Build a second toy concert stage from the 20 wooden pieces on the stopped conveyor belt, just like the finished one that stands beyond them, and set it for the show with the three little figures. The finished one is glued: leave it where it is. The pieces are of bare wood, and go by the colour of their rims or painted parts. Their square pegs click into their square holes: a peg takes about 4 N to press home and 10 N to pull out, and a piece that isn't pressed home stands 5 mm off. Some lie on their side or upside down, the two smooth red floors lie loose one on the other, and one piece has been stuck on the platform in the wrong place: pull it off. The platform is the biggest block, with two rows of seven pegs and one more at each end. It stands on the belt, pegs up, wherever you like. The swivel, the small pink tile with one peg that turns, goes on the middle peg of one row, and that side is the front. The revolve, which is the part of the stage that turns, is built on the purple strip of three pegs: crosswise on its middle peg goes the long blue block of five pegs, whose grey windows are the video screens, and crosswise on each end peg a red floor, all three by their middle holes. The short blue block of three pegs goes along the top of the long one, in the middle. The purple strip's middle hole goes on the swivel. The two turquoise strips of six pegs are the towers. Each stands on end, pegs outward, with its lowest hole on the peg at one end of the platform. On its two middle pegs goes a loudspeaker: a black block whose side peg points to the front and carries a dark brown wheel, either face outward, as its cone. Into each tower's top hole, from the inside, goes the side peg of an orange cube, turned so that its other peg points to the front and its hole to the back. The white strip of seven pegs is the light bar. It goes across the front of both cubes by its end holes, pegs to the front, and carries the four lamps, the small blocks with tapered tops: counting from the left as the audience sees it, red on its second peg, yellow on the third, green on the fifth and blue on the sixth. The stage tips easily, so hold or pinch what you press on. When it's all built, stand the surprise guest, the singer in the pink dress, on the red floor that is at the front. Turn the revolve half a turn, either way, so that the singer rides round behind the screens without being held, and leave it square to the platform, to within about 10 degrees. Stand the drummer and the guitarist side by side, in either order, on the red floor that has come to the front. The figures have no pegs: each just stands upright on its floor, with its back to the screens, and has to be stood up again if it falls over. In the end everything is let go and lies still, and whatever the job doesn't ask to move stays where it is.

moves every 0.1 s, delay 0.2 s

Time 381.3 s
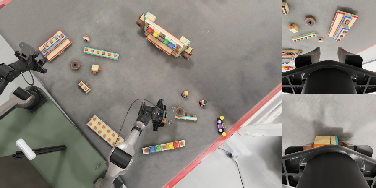C582 R528869270534594497512499599058 L380820338531580552414499552045

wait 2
R500500500500500500514 L504499501500504502516
R500500499500500500514 L507499501500507505516
R500500500500500500509 L513499502500513509508
R501498501 L517500502500517512500
R499490502 L519502502500519514500
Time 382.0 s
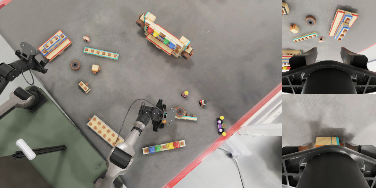C582 R528870269534594496512500599071 L382820338531581550418496557060

R496483503 L520504501500520514500
R494470502 L520506500499520514500
R493460502 L520507499499521515500
R495457495502497501500 L518507497499518514500
R499457487502496501500 L515506496500516512500
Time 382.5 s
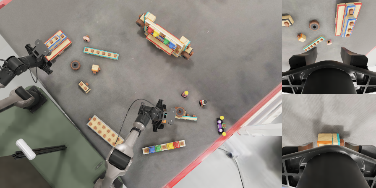C582 R527863269535594496513500599071 L391822339528587540439484578060

R501460481502495501500 L512506496500514511500
R503475484501497501500 L506504496500510508500
R502478481501496501500 L506505495500510508500
R501476478501494501500 L507506494500511509500
R501471474502493501500 L510507494500513510500
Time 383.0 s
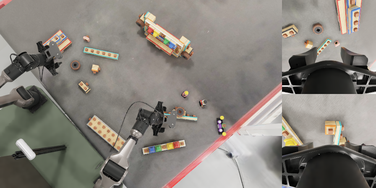C582 R527847264534594500508498600071 L398824339525590535457478587060

R502479482502495501500 L505505495500509508500
R500480481501495500500 L505505494500509508500
R498480478501493500500 L505507493500510509500
R497475473502492500500 L508508492500513510500
R499483482502494500500 L503506494500509508500
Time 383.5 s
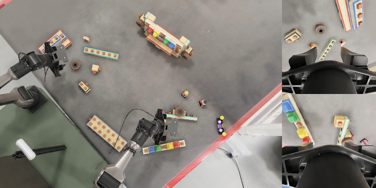C582 R526836254534594504500495600071 L403827337521593531473475593060

R497485481502494499500 L503506493500509509500
R495485478502492499500 L504507491500511510500
R494481473502491499500 L506509490500513511500
R497486483502493499500 L501506492500509508500
R494489483502492498500 L501506492500509509500
